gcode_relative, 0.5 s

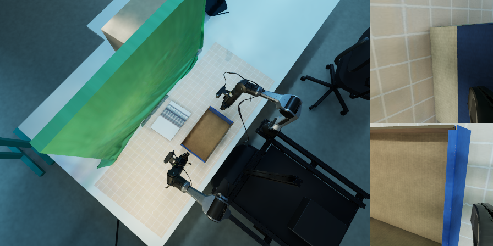R 335 -174 137, 5 44 -90, 6 -90 -43, 0. L 334 214 124, 11 -59 -80, -3 -81 59, 0. Camera 319 238 1218, 13 -16 -98, -78 -63 0

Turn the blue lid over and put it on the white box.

T1 G91 G1 X3.7 Y3.0 Z-13.7 A6.5 B-0.1 C0.9 S0.0
T2 G91 G1 X0.2 Y0.3 Z0.2 A0.3 B-0.2 C0.2 S0.0
